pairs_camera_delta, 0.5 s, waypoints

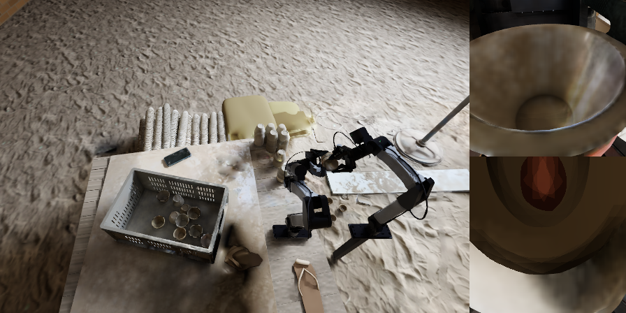R 450 37 1096, -91 41 -6, 36 85 38, 68. L 439 10 1157, 96 -27 8, 21 88 43, 68. Camera 1255, 2 -59 -81

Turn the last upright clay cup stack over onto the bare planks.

R: position x=+1 y=-6 z=+3 rotation rx=+28.3 ry=-6.3 rz=+1.6 grip=-3 | L: position x=-5 y=-30 z=-20 rotation rx=+26.9 ry=-7.2 rz=+1.1 grip=-2
